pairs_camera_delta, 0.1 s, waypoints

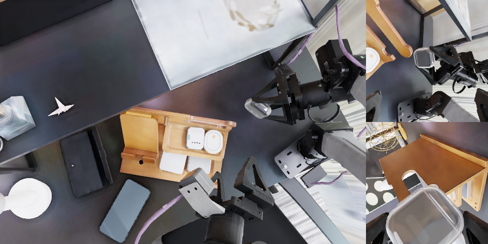R 184 -37 649, -91 21 36, 42 46 79, 69. L 94 92 511, 24 -76 60, 53 -41 -74, 89. Camera 787, 0 -17 -99

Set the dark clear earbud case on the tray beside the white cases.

R: position x=-10 y=+8 z=-62 rotation rx=-32.4 ry=+4.3 rz=+10.3 grip=-27 | L: position x=+38 y=-17 z=-17 rotation rx=-2.3 ry=+8.2 rz=-12.7
